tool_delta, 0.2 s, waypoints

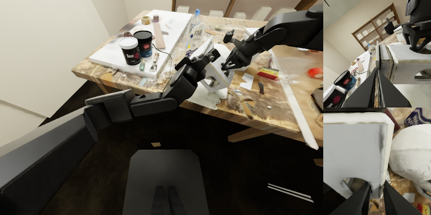R 302 274 389, -25 92 29, 51 -13 85, 24. L 140 218 357, 44 -2 90, 76 54 -36, 5. Base. Camera 418, 0 86 51, 100 0 0

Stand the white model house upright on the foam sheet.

R495495498495514507476 L514499502495507514495 B500500500
